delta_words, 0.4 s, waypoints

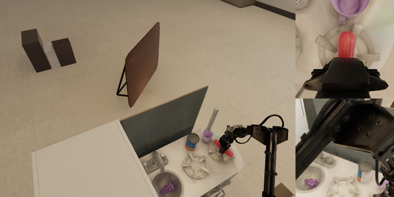R 394 856 473, -1 100 -2, 78 2 63, 22. Camera 891, 0 71 71, 100 0 0

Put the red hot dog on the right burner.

R right 4 away 1 tipaway 0 open 22
